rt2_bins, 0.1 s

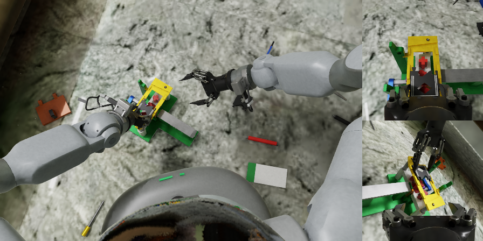R 467 -94 204, 17 78 -60, 79 27 56, 89. L 444 65 148, 36 -34 -87, -70 -72 0, 60. Camera 115 -5 1261, 24 -5 -97, -20 -98 0

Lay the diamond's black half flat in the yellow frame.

0 128 128 128 128 128 128 20 128 128 128 128 128 130 66
